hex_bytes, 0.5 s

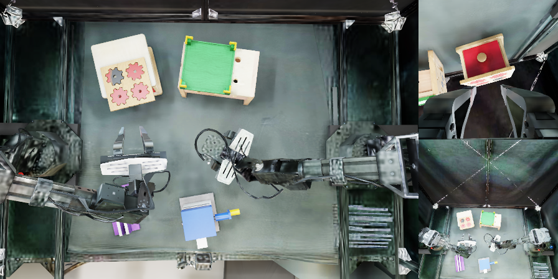R 45 842 23, -43 85 30, -45 8 -89, 64. L -181 728 62, -21 56 80, -97 -25 -9, 36. Camera 884, 2 100 6, 100 -2 0

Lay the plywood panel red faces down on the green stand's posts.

8008008008008008000008587D384B7B061EBFE6D7
